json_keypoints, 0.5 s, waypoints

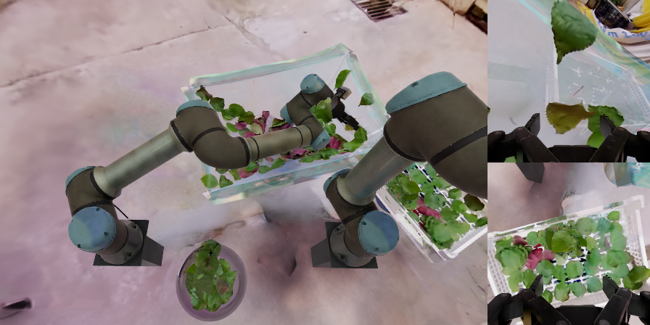R 296 -777 538, 1 0 -100, 96 26 1, 87. L 492 -477 441, -8 -72 -69, -80 -36 47, 85. Camera -164 -12 1363, 45 -1 -89, 1 -100 2
{"right": {"points": [295.2, -777.3, 658.5, 244.2, -791.3, 538.2, 347.7, -763.0, 538.8]}, "left": {"points": [502.0, -390.7, 523.7, 450.0, -496.3, 466.1, 534.7, -458.4, 416.3]}}

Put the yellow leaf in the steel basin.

{"right": {"points": [295.2, -776.8, 658.6, 244.0, -791.1, 538.3, 347.8, -762.7, 538.9]}, "left": {"points": [502.0, -391.0, 523.3, 452.9, -495.3, 463.9, 531.8, -459.7, 417.4]}}
